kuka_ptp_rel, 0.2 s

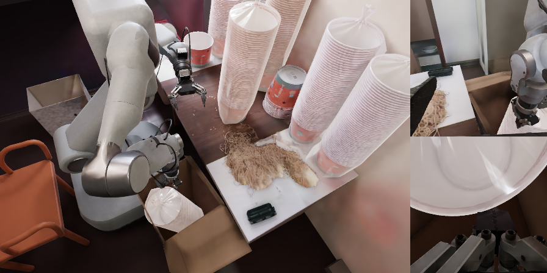R joints 51 -31 -157 120 -113 33 -42, -3 -384 -113, 1 -16 -99, -13 98 -16, 0. L joints 33 -59 47 -117 -31 8 28, 144 -242 221, -25 -96 -16, -97 25 0, 100. Camera -90 -791 919, 27 49 -83, 89 -45 2

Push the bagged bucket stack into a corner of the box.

R: PTP_REL {A1 -0.57, A2 -0.59, A3 0.60, A4 -0.06, A5 -0.67, A6 0.25, A7 0.45}
